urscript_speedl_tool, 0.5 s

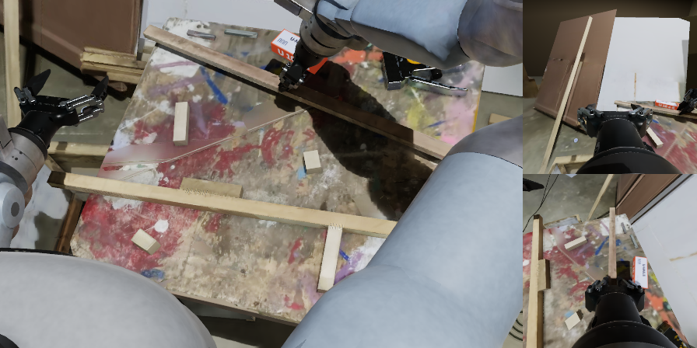R -51 811 613, -37 90 22, 51 0 86, 25. L -387 698 579, 19 28 94, 98 2 -20, 103. Camera 850, -10 88 47, 99 12 0

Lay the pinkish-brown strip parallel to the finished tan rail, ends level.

speedl(in_tool([0.086, -0.082, 0.000, 0.25, 0.00, -0.50]), a=5) # right
rq_move(255) # right
speedl(in_tool([0.000, 0.000, 0.000, 0.00, 0.00, 0.00]), a=5) # left
rq_move(0) # left
